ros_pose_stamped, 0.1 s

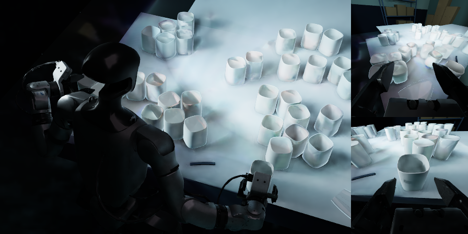R 223 -364 72, 88 30 -38, 32 -95 -1, 80. L 158 281 190, 89 -37 -26, -37 -93 4, 80. Camera -559 -606 1220, 55 40 -74, 58 -81 0
right_pose: {position: {x: 0.2232, y: -0.3635, z: 0.0720}, orientation: {x: -0.819, y: -0.131, z: -0.551, w: 0.093}}
right_gripper: {position: 0.0798}
left_pose: {position: {x: 0.1584, y: 0.2806, z: 0.1902}, orientation: {x: 0.782, y: -0.136, z: 0.594, w: 0.131}}
left_gripper: {position: 0.0798}

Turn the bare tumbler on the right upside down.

right_pose: {position: {x: 0.2301, y: -0.3588, z: 0.0624}, orientation: {x: -0.823, y: -0.132, z: -0.545, w: 0.094}}
